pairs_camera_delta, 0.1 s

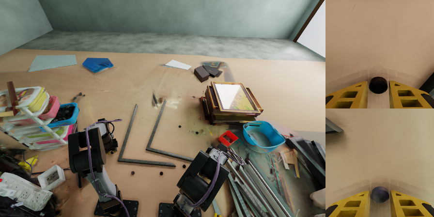R 232 373 755, -2 70 71, 93 28 -25, 17. L -317 268 844, -1 70 71, 94 -23 25, 17. Camera 813, 1 -70 -71

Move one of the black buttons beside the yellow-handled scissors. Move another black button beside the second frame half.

R: position x=+0 y=-1 z=+0 rotation rx=+0.5 ry=+0.3 rz=+0.1 grip=-13 | L: position x=+1 y=-1 z=+4 rotation rx=+0.2 ry=-1.0 rz=-0.4 grip=-13
